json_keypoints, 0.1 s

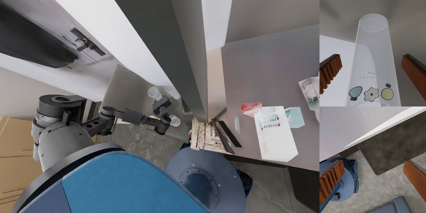R 489 -487 453, 12 0 -99, 0 -100 0, 68. L 410 524 70, 37 76 -54, -90 44 -1, 67. Base. Head 42 79. Camera 321 38 790, 4 53 -85, 52 -74 -43
{"right": {"points": [474.7, -487.3, 572.3, 489.0, -443.1, 453.2, 489.0, -531.1, 453.1]}, "left": {"points": [365.5, 432.8, 134.8, 370.6, 542.9, 70.2, 449.2, 504.9, 70.7]}, "base": [0.0, 0.0, 0.000], "head": [0.734, 1.371]}

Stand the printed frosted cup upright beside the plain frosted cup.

{"right": {"points": [474.6, -487.3, 572.2, 488.9, -443.2, 453.1, 488.9, -531.2, 453.0]}, "left": {"points": [361.2, 425.2, 140.9, 366.1, 535.4, 76.4, 445.3, 497.1, 76.8]}, "head": [0.732, 1.373]}
